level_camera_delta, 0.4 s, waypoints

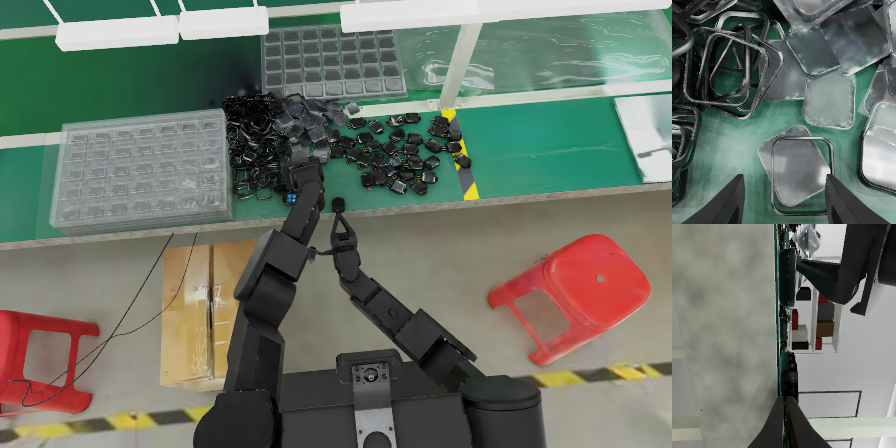R -10 1162 497, -17 0 99, 1 -100 0, 2. L -119 1142 640, -19 78 59, 95 1 30, 43. Camera 1165, -1 92 38, 100 2 0

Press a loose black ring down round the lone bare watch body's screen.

R500500500500500500498 L507505508499499498501
